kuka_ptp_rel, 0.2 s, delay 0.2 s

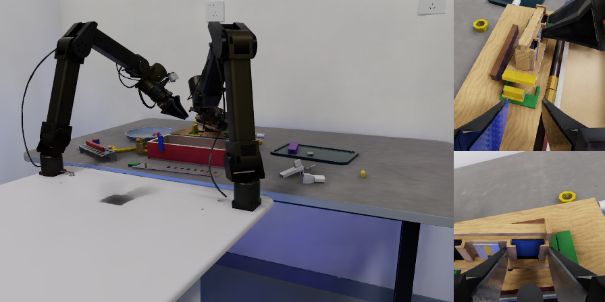R joints 45 102 56 14 33 35, 403 -44 104, 87 10 -49, -2 -97 -24, 38. L joints -12 107 79 -32 43 51, 407 98 123, 20 -74 -65, -97 -26 1, 32. Camera -817 -631 371, 88 40 -26, 41 -91 -1

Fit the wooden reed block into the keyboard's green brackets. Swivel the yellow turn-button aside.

R: PTP_REL {A1 -0.08, A2 -0.05, A3 0.02, A4 -0.02, A5 -0.15, A6 -0.10}
R: GRIP(0.3)
L: PTP_REL {A1 0.02, A2 0.03, A3 0.00, A4 -0.03, A5 0.05, A6 0.01}
L: GRIP(32.6)
